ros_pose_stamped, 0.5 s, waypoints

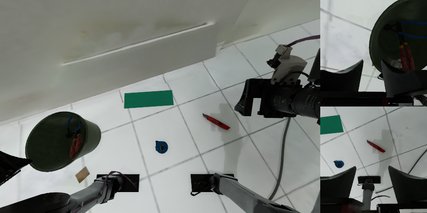R 274 -275 322, 51 1 -86, -2 -100 -2, 87. L 93 533 205, 44 21 -87, 65 -75 14, 48. Camera 135 18 696, 36 1 -93, 0 -100 -1
right_pose: {position: {x: 0.2740, y: -0.2751, z: 0.3221}, orientation: {x: -0.964, y: 0.010, z: -0.264, w: 0.006}}
right_gripper: {position: 0.0870}
left_pose: {position: {x: 0.0926, y: 0.5334, z: 0.2050}, orientation: {x: -0.902, y: -0.352, z: -0.250, w: 0.020}}
left_gripper: {position: 0.0481}

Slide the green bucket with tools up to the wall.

left_pose: {position: {x: 0.1091, y: 0.5540, z: 0.1749}, orientation: {x: -0.895, y: -0.354, z: -0.271, w: 0.022}}
